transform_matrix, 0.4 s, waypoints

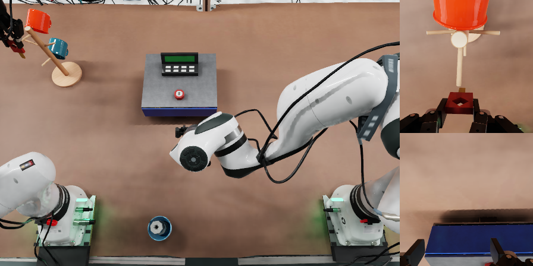R 266 40 128, 56 -1 -83, 1 100 -1, 89. L 494 653 324, -27 5 -96, -14 -99 -1, 39. Camera -99 22 1033, 36 1 -93, 0 -100 -1
right matrix: -0.831 0.012 0.557 0.266 0.005 1.000 -0.014 0.040 -0.557 -0.009 -0.831 0.128; gripper: 0.089
left matrix: 0.954 -0.139 -0.266 0.494 -0.132 -0.990 0.045 0.653 -0.270 -0.008 -0.963 0.324; gripper: 0.039

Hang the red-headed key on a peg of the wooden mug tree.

right matrix: -0.830 0.011 0.558 0.266 0.004 1.000 -0.013 0.040 -0.558 -0.009 -0.830 0.128
left matrix: 0.949 -0.150 -0.276 0.502 -0.143 -0.989 0.045 0.654 -0.280 -0.003 -0.960 0.323; gripper: 0.000
